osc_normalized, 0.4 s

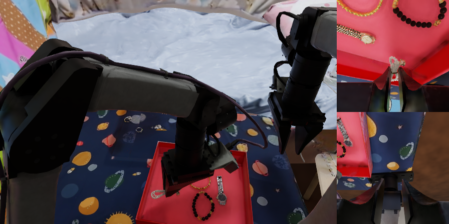R 218 -264 161, -1 0 -100, -11 -99 0, 28. L 190 -11 58, -1 3 -100, -97 -24 1, 12. Camera -160 2 549, 79 -2 -61, -2 -100 0

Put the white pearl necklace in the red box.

[0.000, 0.000, 0.000, 0.000, 0.000, 0.000, 0.34, 0.000, 0.004, -0.083, 0.000, 0.001, 0.004, 1.00]
